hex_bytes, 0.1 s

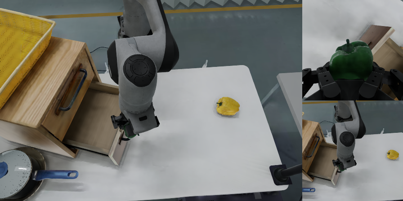R -79 679 280, -15 99 4, -92 -12 -38, 62. Camera 884, -2 88 48, 100 2 0

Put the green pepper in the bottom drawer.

73590B83F7BE7C4755BB1
